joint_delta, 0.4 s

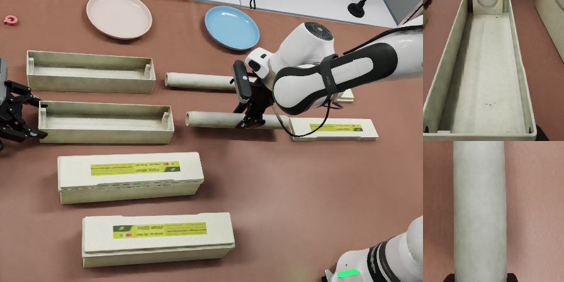R joints 2 19 23 -137 2 158 -68, 453 -284 60, 0 14 -99, 100 -1 0, 42. L joints 50 67 -61 -137 -27 172 125, 448 218 31, 0 -87 -50, -100 0 0, 81. Camera -113 183 892, 48 -36 -80, -17 -93 32

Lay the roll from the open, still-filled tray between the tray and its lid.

R500539493510487527484460 L500500500500500500500459
